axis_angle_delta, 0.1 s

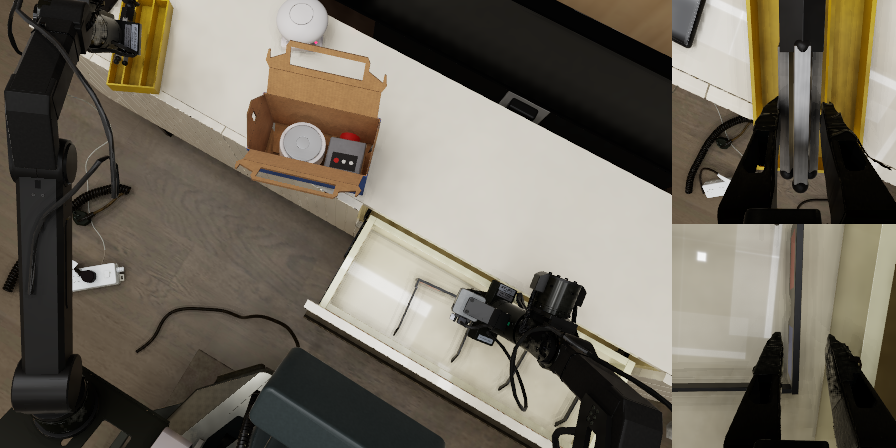R 418 -150 -46, 8 56 -83, 98 9 15, 27. L 495 610 74, 34 27 -90, 41 -90 -11, 24. Camera 277 43 869, 15 9 -98, 51 -86 0

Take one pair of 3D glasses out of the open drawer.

right position: -0.2 1.0 -1.6; rotation: -0.06 1.00 0.06 0.6; gripper: 2.6
left position: 0.0 -0.2 -1.4; rotation: -0.51 0.86 -0.01 1.0; gripper: 1.0
